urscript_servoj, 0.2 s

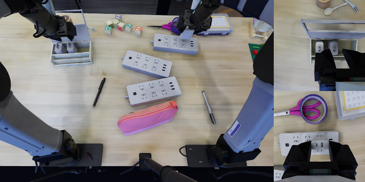R joints 8 121 101 -45 8 14, 513 -198 87, 44 -7 -89, -14 -99 1, 48. L joints 11 105 81 -41 2 3, 440 330 100, 43 6 -90, 13 -99 -1, 41. Camera 16 41 522, 40 -2 -91, 1 -100 3
servoj([0.1366, 2.1110, 1.7585, -0.7798, 0.1371, 0.2486]) # right
rq_move(128) # right
servoj([0.1924, 1.8263, 1.4219, -0.7164, 0.0320, 0.0598]) # left
rq_move(147) # left

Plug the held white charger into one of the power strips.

servoj([0.1411, 2.1091, 1.7572, -0.7918, 0.1351, 0.2166]) # right
rq_move(177) # right
rq_move(148) # left
